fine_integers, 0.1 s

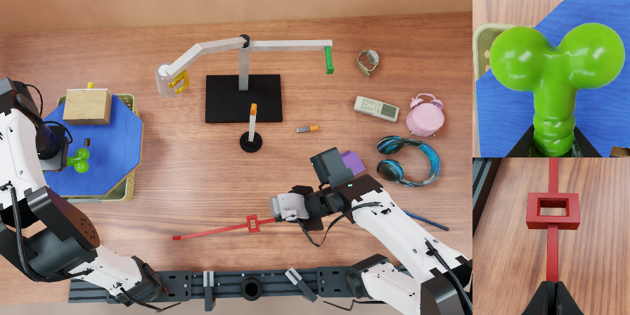R 148 -67 83, -14 69 -71, 99 16 -4, 7. L 282 446 144, -6 15 -99, 100 6 -5, 23. Camera 33 31 895, 32 0 -95, -2 -100 -1
14788,-6660,8272,-16050,-18559,-6114,728,28231,44639,14357,-20553,-21783,-987,2256

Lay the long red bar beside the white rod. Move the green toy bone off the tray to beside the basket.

17862,-6443,11516,-15937,-18791,-6426,0,28031,47345,15565,-22339,-20277,-1633,0
